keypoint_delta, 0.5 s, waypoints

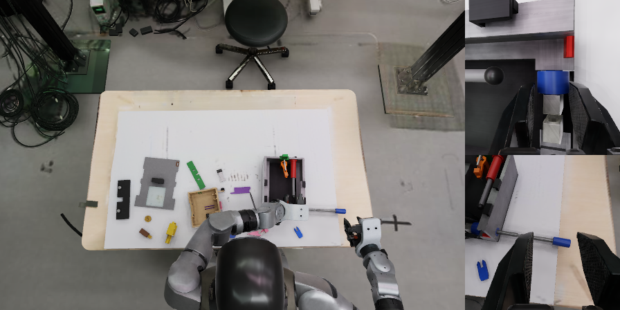R 355 949 109, -9 61 79, 99 1 11, 34. L 203 1088 163, 48 86 20, -4 25 -97, 25. Camera 1115, 1 95 31, 100 -1 0

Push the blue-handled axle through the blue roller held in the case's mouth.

R562501534574524496564538439 L500500500501494524499506475
